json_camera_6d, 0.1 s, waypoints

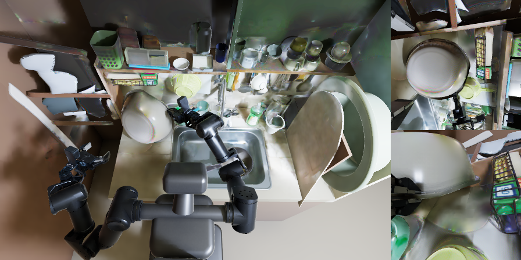R -147 -108 1239, -72 -29 63, 66 -57 49, 9. L -457 82 1042, 39 -60 69, 91 35 -21, 107. Camera 1369, 2 -53 -85
{"right": {"position": [-0.147, -0.108, 1.239], "rotation": [-0.216, -0.771, -0.600, 0.664, -0.566, 0.489], "gripper": 0.009}, "left": {"position": [-0.457, 0.082, 1.042], "rotation": [0.115, -0.717, -0.687, 0.912, 0.350, -0.213], "gripper": 0.107}}

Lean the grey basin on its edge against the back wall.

{"right": {"position": [-0.149, -0.125, 1.254], "rotation": [-0.227, -0.763, -0.605, 0.665, -0.575, 0.476], "gripper": 0.000}, "left": {"position": [-0.456, 0.082, 1.041], "rotation": [0.107, -0.717, -0.689, 0.917, 0.338, -0.210], "gripper": 0.107}}
